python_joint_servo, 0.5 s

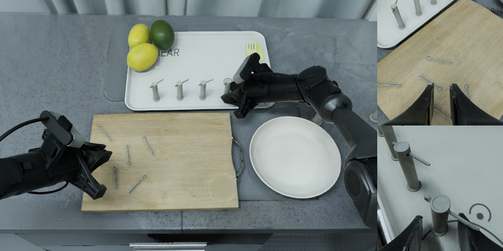R joints 11 126 -96 62 47 -93, 505 -71 23, 35 70 -62, 90 -43 2, 31. L joints 1 63 -47 -46 49 67, 277 181 137, 54 -52 -66, -69 -72 0, 12. Camera 5 11 705, 51 2 -86, 3 -100 -1
right.servo_j([0.184, 2.197, -1.671, 1.077, 0.823, -1.624])
right.gripper.move(0.031)
left.servo_j([0.021, 1.093, -0.815, -0.810, 0.853, 1.161])
left.gripper.move(0.012)

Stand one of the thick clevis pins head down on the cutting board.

right.servo_j([0.068, 2.062, -1.530, 1.072, 0.915, -1.694])
right.gripper.move(0.032)
